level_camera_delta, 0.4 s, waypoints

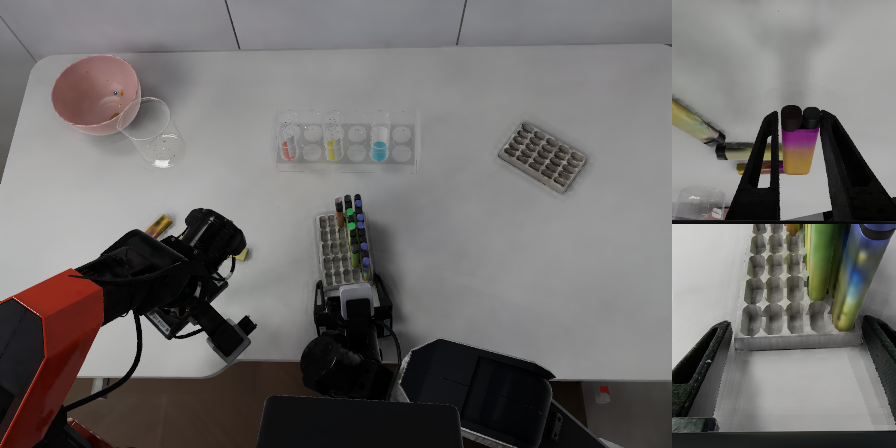R -18 854 270, -11 36 93, 99 2 11, 78. L -245 818 231, -15 98 12, -69 -2 -72, 22. Camera 868, -4 92 40, 100 4 0

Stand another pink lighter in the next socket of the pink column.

R500500500500500500488 L533485518500479455478
